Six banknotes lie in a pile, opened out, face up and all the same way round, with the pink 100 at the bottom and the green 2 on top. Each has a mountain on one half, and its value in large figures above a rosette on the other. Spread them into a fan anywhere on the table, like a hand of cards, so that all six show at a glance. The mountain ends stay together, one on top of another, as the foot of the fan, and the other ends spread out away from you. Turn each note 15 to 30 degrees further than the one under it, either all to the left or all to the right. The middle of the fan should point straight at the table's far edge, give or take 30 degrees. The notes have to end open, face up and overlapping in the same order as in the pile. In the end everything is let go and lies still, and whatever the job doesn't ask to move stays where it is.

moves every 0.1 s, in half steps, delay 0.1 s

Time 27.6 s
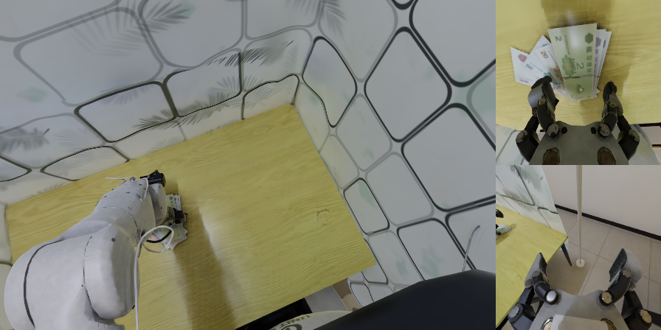C571 R610655365425528560563501578121e650604254 L443728286500600500598500520090e453595249

hold
L500500500500500500460
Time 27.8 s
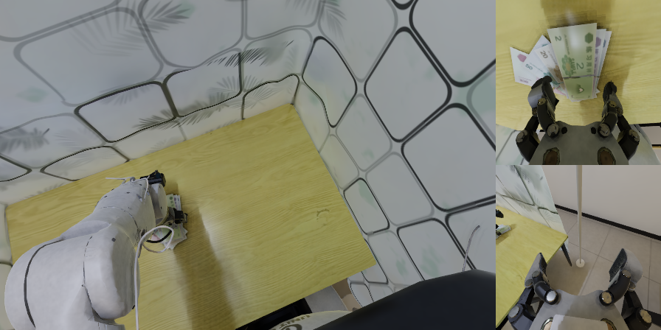C571 R610655365425528560563501578121e650604254 L443728285500600500598500520090e453595249

L500500500500500500460
L500500500500500500465
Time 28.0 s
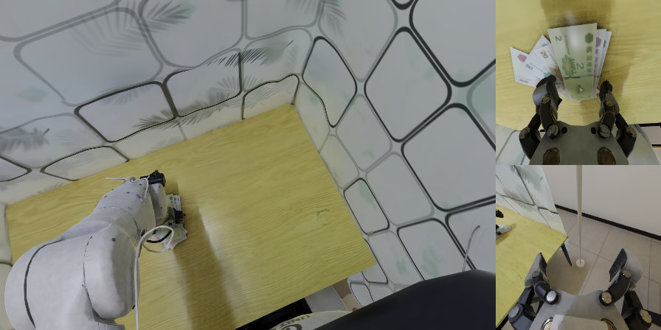C571 R610655365425528560563501578121e650604254 L443728286500600500598500520067e453595249

L500500500500500500484
L500500500500500500490
